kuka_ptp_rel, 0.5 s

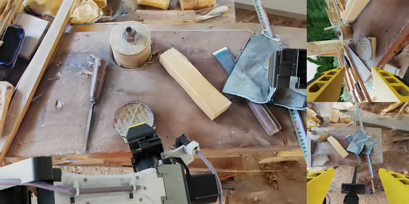R joints -12 76 97 -85 -6 -10, 270 -268 318, 46 2 -89, 1 -100 -1, 94. L joints -78 94 57 -63 -53 -13, 180 26 123, 76 28 -59, -56 -20 -81, 55. Camera -32 -10 927, 35 2 -94, 5 -100 0

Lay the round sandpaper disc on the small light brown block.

END
